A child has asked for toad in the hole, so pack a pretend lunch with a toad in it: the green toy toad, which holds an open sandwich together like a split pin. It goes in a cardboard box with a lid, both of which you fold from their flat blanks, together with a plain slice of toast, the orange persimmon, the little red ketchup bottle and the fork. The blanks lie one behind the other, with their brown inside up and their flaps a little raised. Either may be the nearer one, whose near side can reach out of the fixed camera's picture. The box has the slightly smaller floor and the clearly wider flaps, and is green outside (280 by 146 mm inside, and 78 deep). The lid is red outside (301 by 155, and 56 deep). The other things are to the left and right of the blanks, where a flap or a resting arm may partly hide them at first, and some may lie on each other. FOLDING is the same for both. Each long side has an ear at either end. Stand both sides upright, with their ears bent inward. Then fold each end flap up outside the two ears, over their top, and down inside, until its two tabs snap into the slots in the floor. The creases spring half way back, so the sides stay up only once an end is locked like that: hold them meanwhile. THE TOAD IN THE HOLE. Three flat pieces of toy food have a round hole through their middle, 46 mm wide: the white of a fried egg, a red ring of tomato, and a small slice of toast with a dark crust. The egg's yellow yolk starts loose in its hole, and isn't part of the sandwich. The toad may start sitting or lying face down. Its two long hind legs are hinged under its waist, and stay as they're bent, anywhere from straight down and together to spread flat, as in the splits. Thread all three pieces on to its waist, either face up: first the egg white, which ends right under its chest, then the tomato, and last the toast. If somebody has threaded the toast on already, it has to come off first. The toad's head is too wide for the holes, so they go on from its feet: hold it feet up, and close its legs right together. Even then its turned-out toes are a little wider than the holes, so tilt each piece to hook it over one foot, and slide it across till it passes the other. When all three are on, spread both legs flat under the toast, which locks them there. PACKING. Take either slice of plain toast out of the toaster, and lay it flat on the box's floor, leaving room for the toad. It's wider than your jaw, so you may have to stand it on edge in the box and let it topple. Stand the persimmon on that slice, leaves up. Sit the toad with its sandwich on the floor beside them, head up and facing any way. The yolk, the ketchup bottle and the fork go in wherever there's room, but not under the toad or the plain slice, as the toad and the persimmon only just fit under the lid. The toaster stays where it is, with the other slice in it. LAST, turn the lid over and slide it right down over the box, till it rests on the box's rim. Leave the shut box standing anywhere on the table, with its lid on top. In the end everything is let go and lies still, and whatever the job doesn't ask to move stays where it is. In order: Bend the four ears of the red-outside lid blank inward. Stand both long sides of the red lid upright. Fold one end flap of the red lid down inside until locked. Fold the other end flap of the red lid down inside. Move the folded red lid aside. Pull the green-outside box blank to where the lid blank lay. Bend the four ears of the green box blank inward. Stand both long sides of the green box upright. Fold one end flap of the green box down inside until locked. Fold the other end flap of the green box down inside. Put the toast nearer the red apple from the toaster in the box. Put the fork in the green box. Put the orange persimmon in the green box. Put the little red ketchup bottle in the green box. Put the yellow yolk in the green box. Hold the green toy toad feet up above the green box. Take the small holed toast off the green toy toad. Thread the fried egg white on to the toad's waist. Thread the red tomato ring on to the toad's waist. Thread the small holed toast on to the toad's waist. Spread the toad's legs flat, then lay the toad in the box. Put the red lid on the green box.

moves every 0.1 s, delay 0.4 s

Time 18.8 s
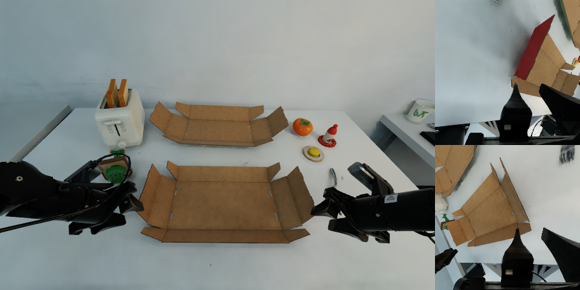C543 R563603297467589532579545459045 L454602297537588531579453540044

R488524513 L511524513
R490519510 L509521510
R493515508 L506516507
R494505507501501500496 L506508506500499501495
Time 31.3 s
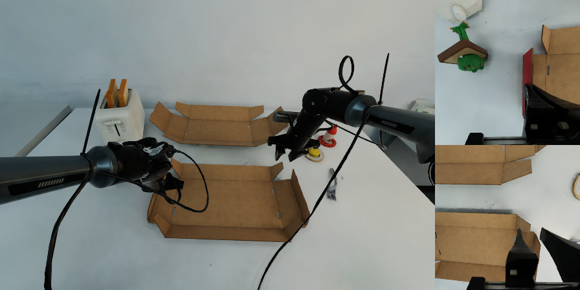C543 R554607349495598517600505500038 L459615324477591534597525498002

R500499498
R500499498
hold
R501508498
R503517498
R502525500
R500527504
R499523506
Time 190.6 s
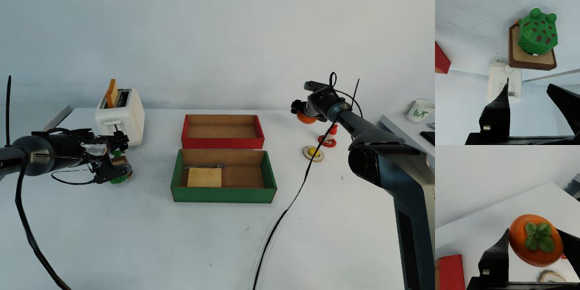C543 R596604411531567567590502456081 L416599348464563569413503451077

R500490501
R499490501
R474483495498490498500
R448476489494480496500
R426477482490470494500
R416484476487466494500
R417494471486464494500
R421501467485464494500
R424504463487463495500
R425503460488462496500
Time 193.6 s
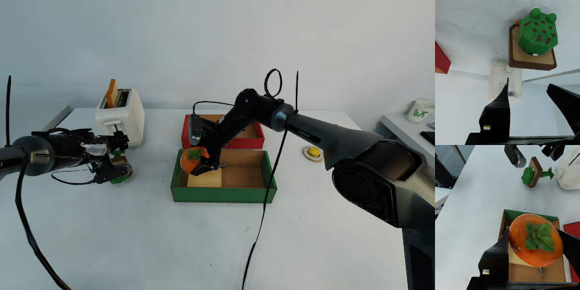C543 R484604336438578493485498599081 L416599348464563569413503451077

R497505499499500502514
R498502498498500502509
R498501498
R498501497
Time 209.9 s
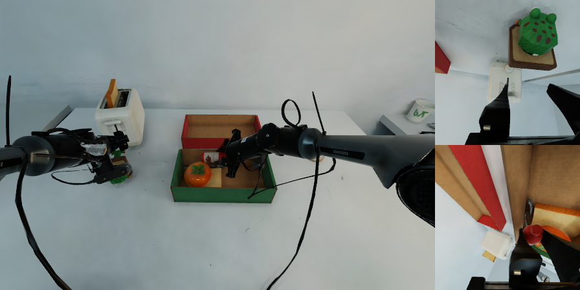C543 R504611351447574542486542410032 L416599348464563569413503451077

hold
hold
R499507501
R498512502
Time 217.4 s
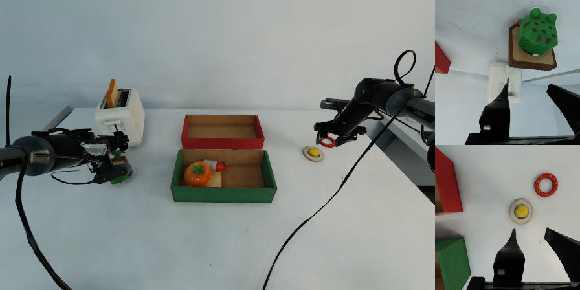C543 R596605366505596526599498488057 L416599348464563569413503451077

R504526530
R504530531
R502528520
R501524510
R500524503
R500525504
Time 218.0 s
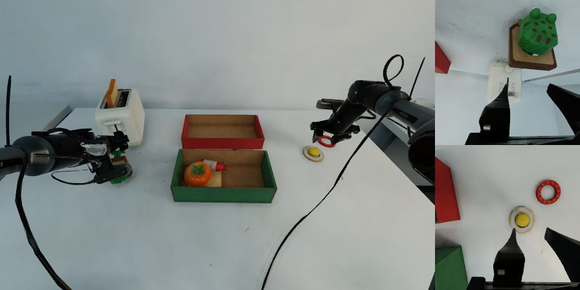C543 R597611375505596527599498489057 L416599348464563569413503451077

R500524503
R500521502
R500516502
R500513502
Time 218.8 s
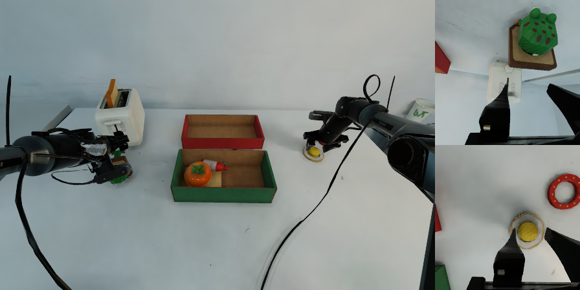C543 R598624377505597526599498489057 L416599348464563569413503451077

R500504501501500500490
R499503501501500500490
R499503501501500501490
R500503501501501501490
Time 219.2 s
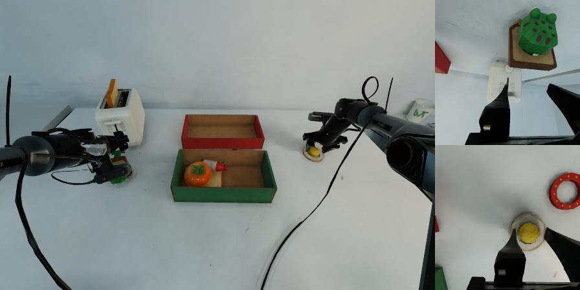C543 R598624377505597526599498489053 L416599348464563569413503451077

R500503502501500501490
R499503501501500501490
R498503501501500501490
R498505501501501501490
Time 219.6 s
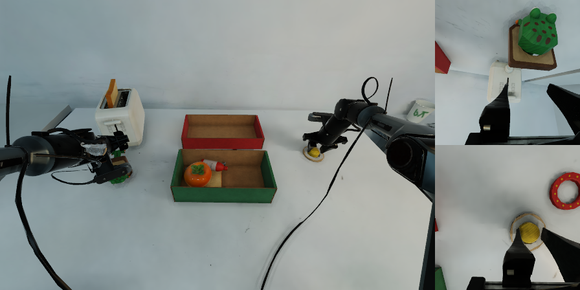C543 R598625377505597526599498489039 L416599348464563569413503451077

R498507501500501501490
R499507500500501501490
R499507499500501501490
R498508499499501501490
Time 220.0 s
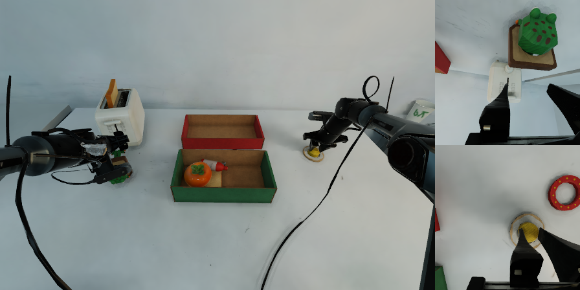C543 R598623378505596527599498490027 L416599348464563569413503451077

R498509499499501501492
R498509498499501501494
R498509498499501501495
R498509498
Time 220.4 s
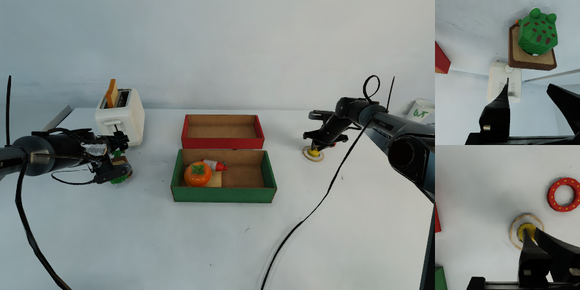C543 R598623378505596528599498490012 L416599348464563569413503451077

R499510497
R499509497
R499509498
R498497497
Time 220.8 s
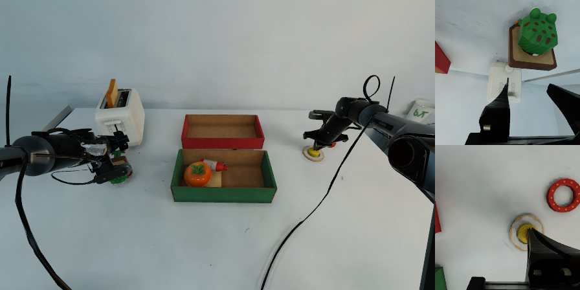C543 R598623378505596528599498490000 L416599348464563569413503451077

R498484497
R498473497
R499463498
R499469499
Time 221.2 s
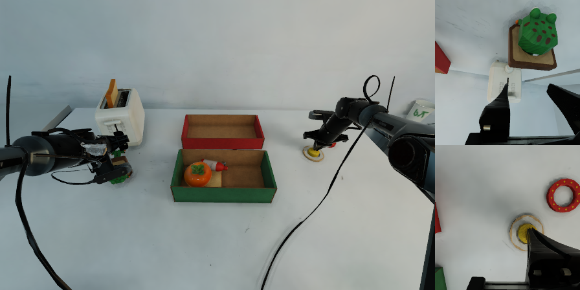C543 R598623378505596528599498490000 L416599348464563569413503451077

R499479500
R498489500
R498493500
R499493501
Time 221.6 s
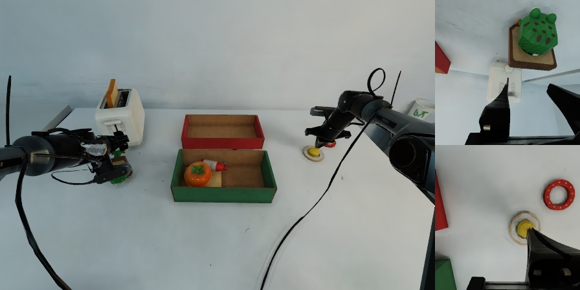C543 R597616377505596526599498490000 L416599348464563569413503451077

R499493501
R499493501
R499494501
R499494501
R499494501
R499494501
R498494501
R499494501
R499495501
R499495501
R499495500
R499496500
R499496500
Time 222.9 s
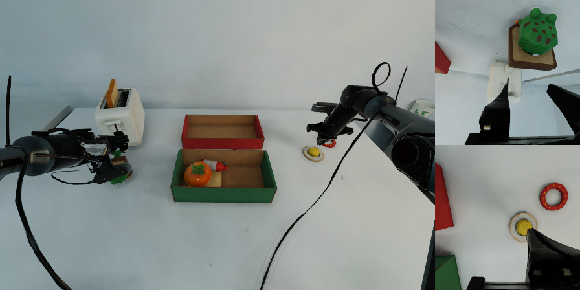C543 R597614377505596526599498490000 L416599348464563569413503451077

R499497500
R499497500
R500497500
R500497500
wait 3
R499502500500501501529
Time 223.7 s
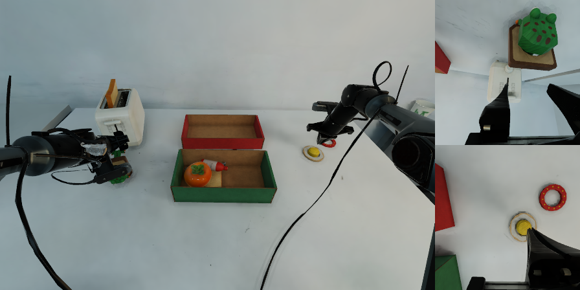C543 R597614378505596527599498490000 L416599348464563569413503451077

R500505500500500501529
R500507500500500500540
R501510500500500500532
R501516501500500500519
R501520502501500500505
R501518503
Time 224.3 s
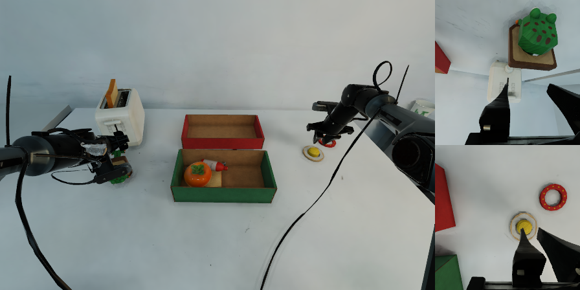C543 R597614377504596526599498490039 L416599348464563569413503451077

R501519502
R501519502
R501520502
R501519502
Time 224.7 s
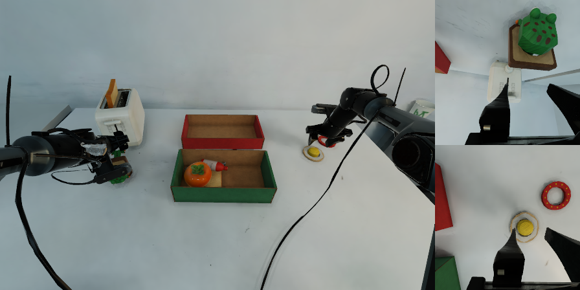C543 R597617377504596527599498489058 L416599348464563569413503451077

R501518501
R500517501
R500517501
R500516501
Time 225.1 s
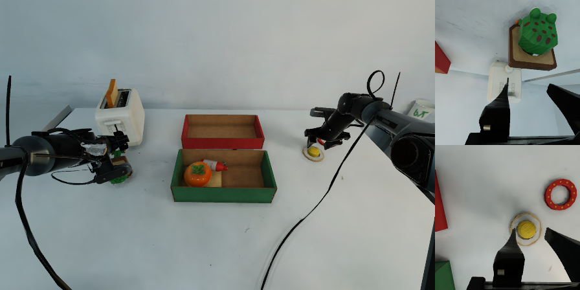C543 R597620377504596527599499489058 L416599348464563569413503451077

R500513501
R500510501
R500509501
R500508501
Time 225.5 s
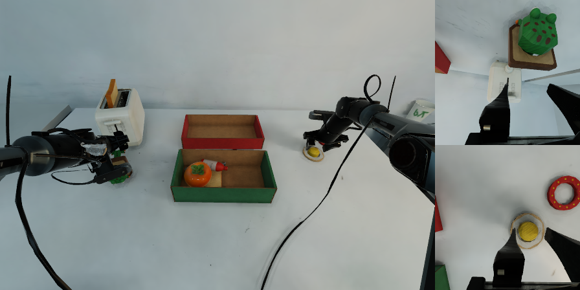C543 R597623377504596527599499489058 L416599348464563569413503451077

R500508501
R500508501
R500508501
R500508501
R500508501
R500508501
R500507500
R500505500
R500502500
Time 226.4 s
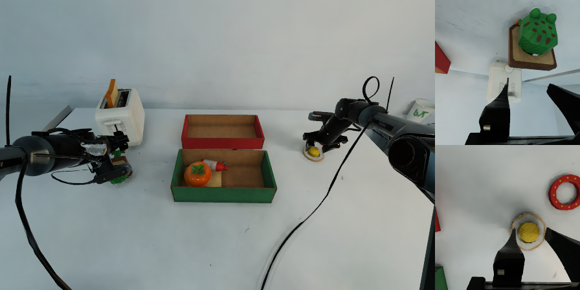C543 R597624377504596527599499489058 L416599348464563569413503451077

hold
hold
hold
R500501500500500500495
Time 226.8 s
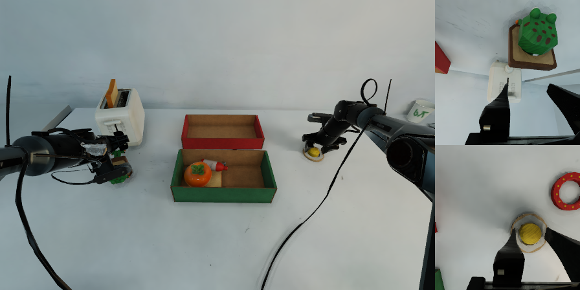C543 R597626378504596527599499489058 L416599348464563569413503451077

R500501500500500500495
R500501500500500500490
R500501500500500500490
R500501500500500500490
R500501500500500500490
R500500499500500500490
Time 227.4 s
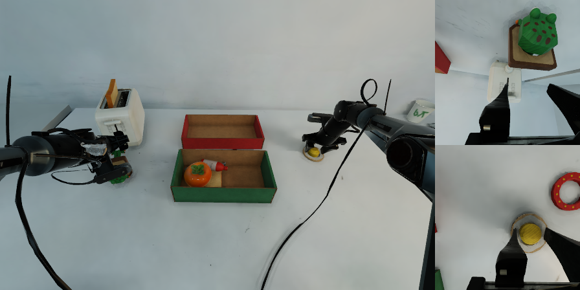C543 R597626378504596527599499489050 L416599348464563569413503451077

R500500499500500500490
R500500500500500500495
R500500499500500500495
R500488499500500500495
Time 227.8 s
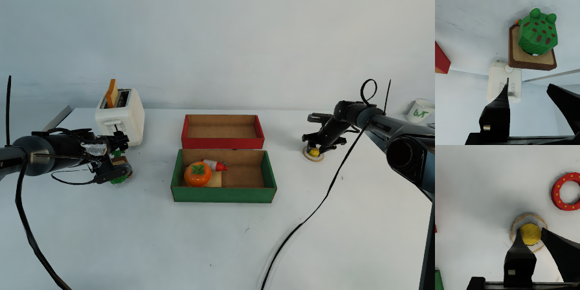C543 R597626378504596527599499489040 L416599348464563569413503451077

R500475499500500500505
R500464499
R500454499
R500463499
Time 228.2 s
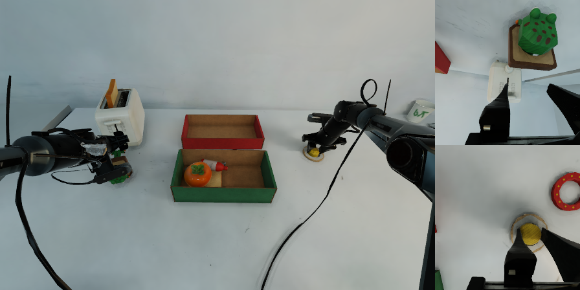C543 R597626378504596527599499489040 L416599348464563569413503451077

R501476498
R501488497
R501492498
R501492498
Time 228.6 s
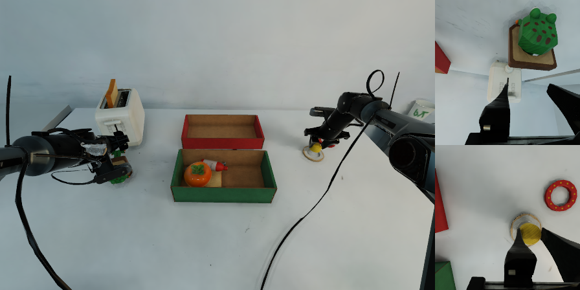C543 R597616378504596527599499489040 L416599348464563569413503451077

R501492498
R501492498
R501492498
R501492498
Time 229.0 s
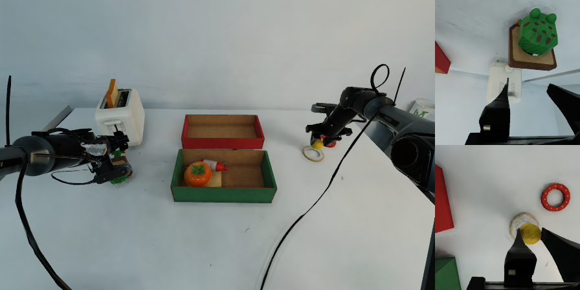C543 R597615378504596527599499489040 L416599348464563569413503451077

R501492498
R501492498
R501493499
R501494500
R501496500
R501497500
R501498500
R501498500
R501499500
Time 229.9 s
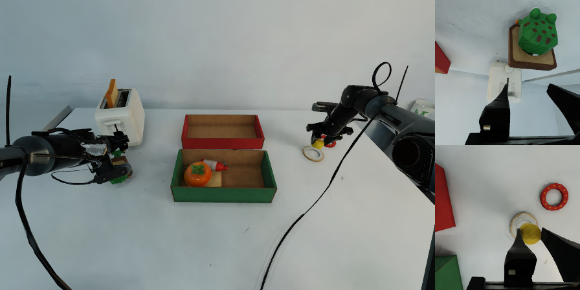C543 R597614377504596527599499490040 L416599348464563569413503451077

R501499500
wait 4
R475490501501489499500
R449481501503478498500
R427475498504468498500
R415475494504463498500
R415480488503463498500
R418484483502463498500
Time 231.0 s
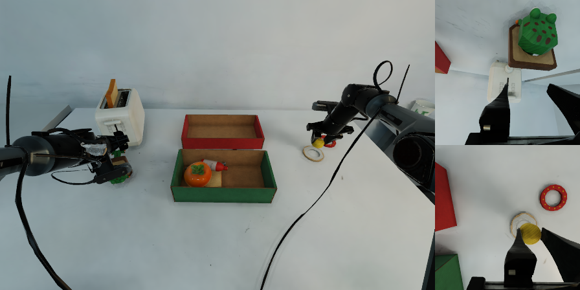C543 R590610378502595530600497501040 L416599348464563569413503451077

R420488477502463498500
R420490473502462498500
R421493467502462498500
R422494464501461498500
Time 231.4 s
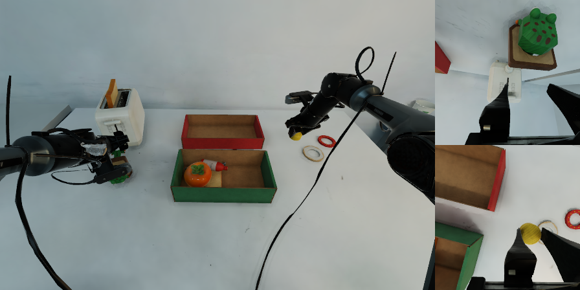C543 R565602375492594533593495536040 L416599348464563569413503451077

R425498459501461498500
R427500455501461498500
R430503450501461498500
R432505447500461498500
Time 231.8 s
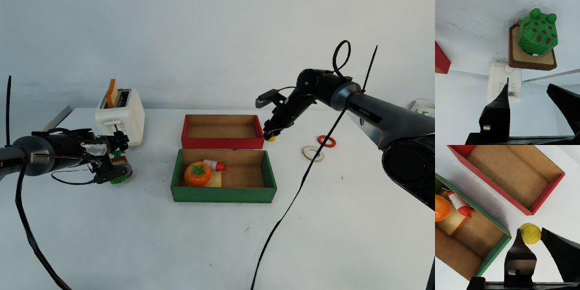C543 R539598366480593530570492571040 L416599348464563569413503451077

R436509442500461498500
R440511439499461498500
R461522457497473497500
R480532477494486496500
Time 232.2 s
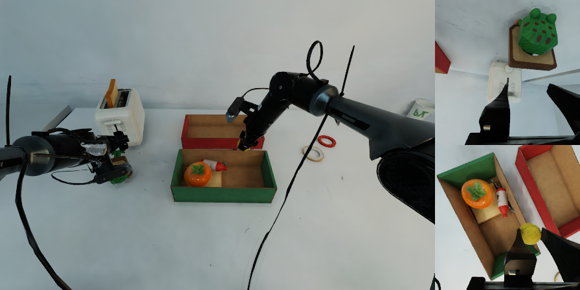C543 R516598350471593521534490594040 L416599348464563569413503451077

R495545492492495494500
R501556498491499493500
R501552498494499495500
R500546499497499497500
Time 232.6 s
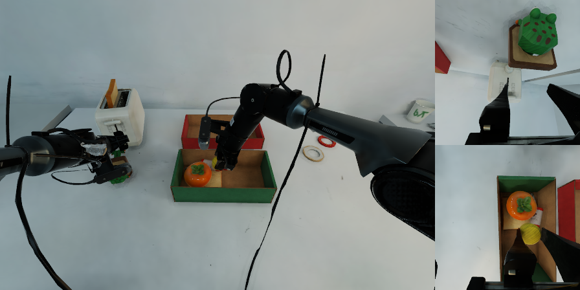C543 R500601335467594510500490600040 L416599348464563569413503451077

R499532501
R498522501
R498513500
R497509500
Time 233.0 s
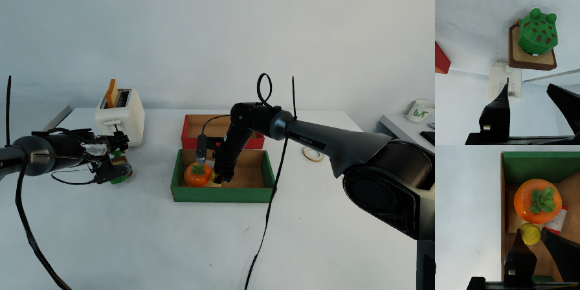C543 R501617334473596502500498600040 L416599348464563569413503451077

R497508499499500500514
R498508499499500500509
R498507499
R498507500
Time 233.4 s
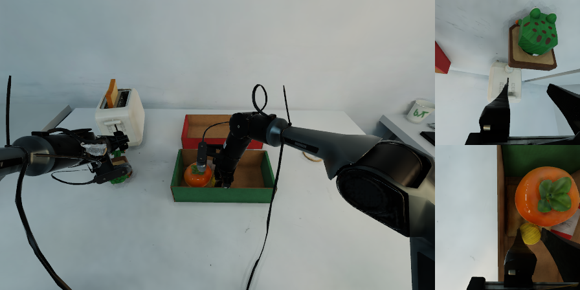C543 R501620334473596502500497600040 L416599348464563569413503451077

R498507499
R498507499
R498507499
R498507499
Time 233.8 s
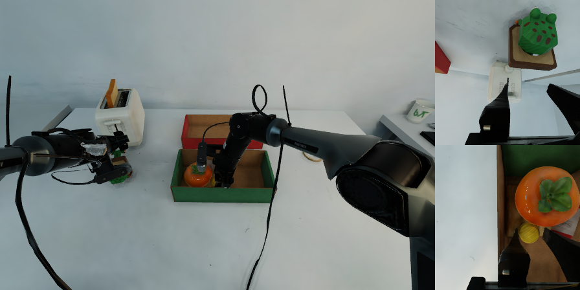C543 R501621334473596502500498600049 L416599348464563569413503451077

R498507499
R498507499
R498506500
R499505500
R499502500
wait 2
R499488500
R499476500
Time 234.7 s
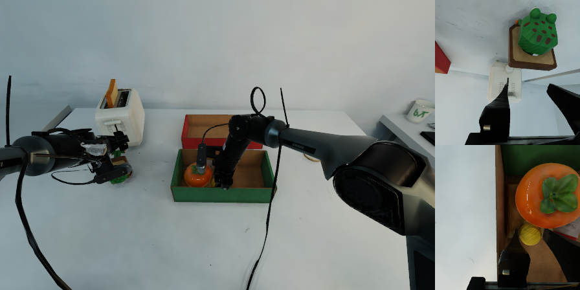C543 R501622334473596502500498600049 L416599348464563569413503451077

R500452500505500504500
R501431498509500508500
R526428505509512508500 L504504494
R551437511506523507500 L507507488498500499500
R572451512503533506500 L508510484
R581457511502537506500 L511508483498499499500
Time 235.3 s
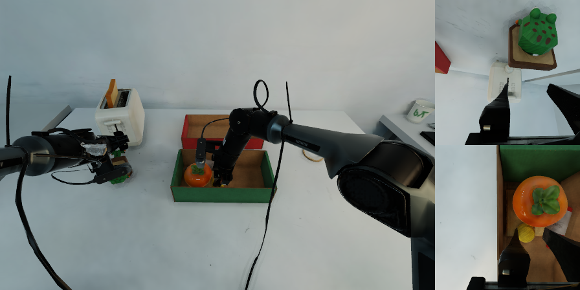C543 R500611335469595506500493600049 L416599348464563569413503451077

R582458505503539507500 L511508483498498499500
R582458501505540508500 L510507483498498500500
R583462492506541509500 L509507482498498500500
R583465486506542509500 L508507482498498500500
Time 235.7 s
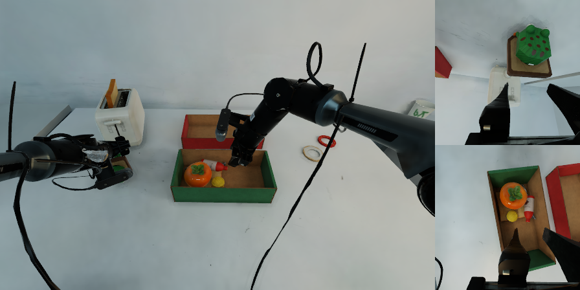C543 R518592338466592521529489595049 L418603344465566567413503451077

R582470477507543510500 L508507482498498500500
R580473471508543510500 L508507482498498500500
R576479464509543511500 L509507482498498500500
R572482460510543511500 L509508482498498500500
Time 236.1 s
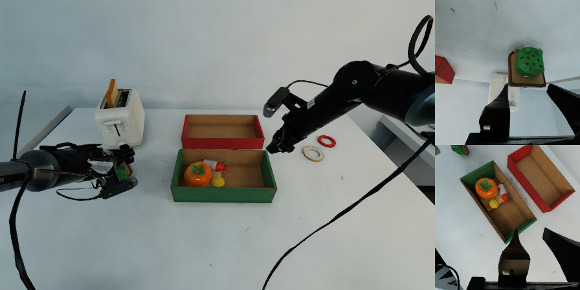C543 R548578336472587542573491568049 L422607338465568564413502450077

R548489473507530508500 L505504487
R525494487504516504500 L501501492
R510497498502506500500 L499498496
R505498500 L499497498
